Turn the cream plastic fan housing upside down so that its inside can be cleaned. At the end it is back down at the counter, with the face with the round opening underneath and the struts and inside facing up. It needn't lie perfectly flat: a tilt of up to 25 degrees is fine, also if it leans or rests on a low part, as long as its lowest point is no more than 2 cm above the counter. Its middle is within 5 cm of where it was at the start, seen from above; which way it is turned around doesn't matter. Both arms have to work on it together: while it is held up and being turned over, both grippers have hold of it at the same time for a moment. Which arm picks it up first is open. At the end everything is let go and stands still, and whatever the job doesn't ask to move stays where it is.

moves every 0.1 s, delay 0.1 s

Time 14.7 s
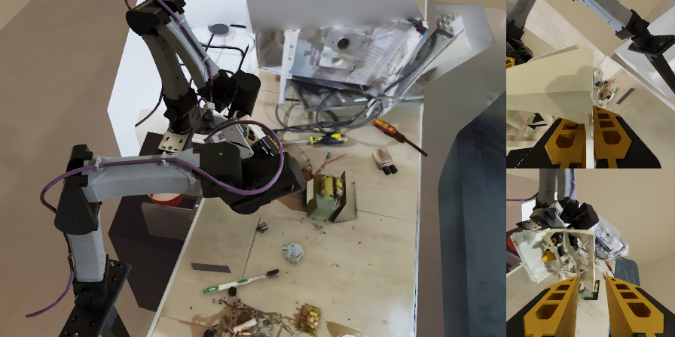C550 R507673419512535593578439513031 L488703430479509403441578520005

R507504518501503498500
R507501515500504497500
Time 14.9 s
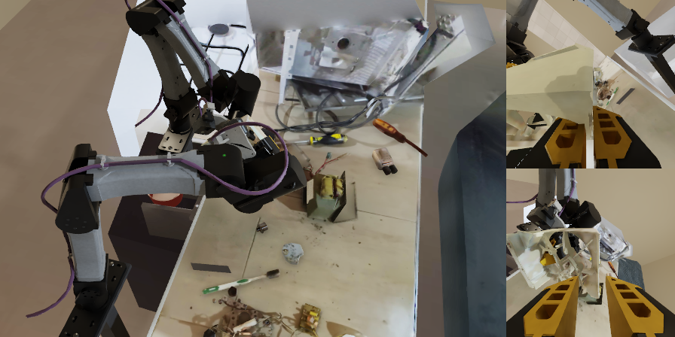C550 R507676422510534594580441513031 L488703430479509403441578520005

R507500512500504496500
R506498508499505496500
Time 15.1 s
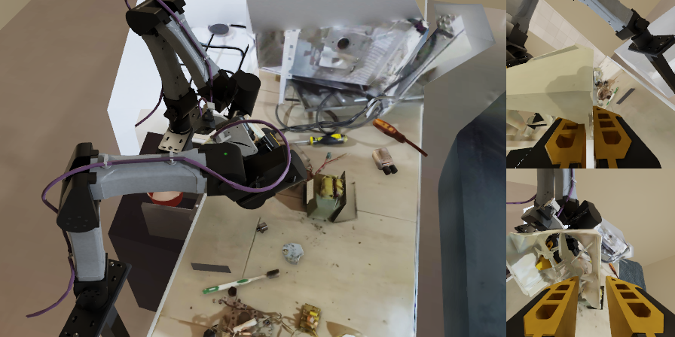C550 R508678425509533594580441513031 L488703430479509403441579520005

R505498506499505496500
R504497505499505496500
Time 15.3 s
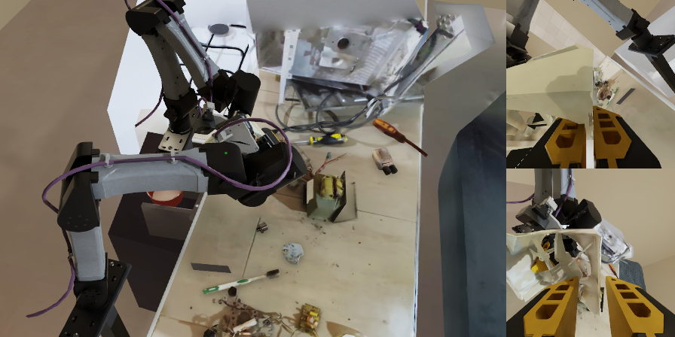C550 R509678427510533594580441513031 L488702430479509403441579520005

R503497505499504496500
R503496504499504495500
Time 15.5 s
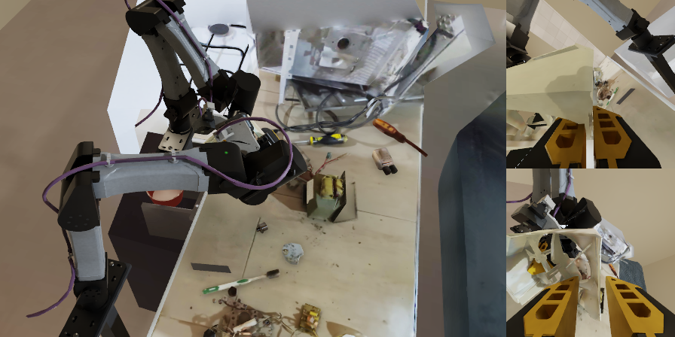C550 R509679428510533594580441512031 L488703430479509403441578520005

R502496504499504496500
R502497502499504496500
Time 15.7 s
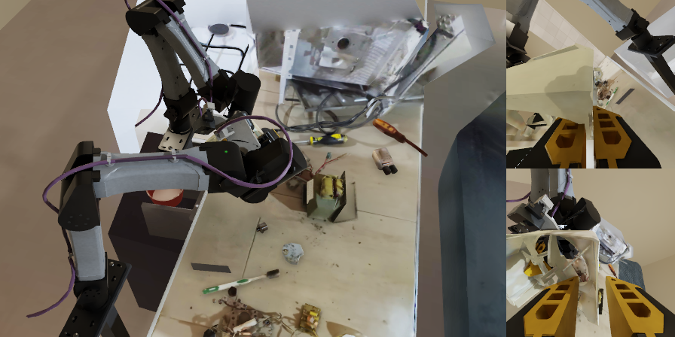C550 R510679429510533594579441512031 L488703430479509403441578520005

R501497502499504497500
R500497501499503497500
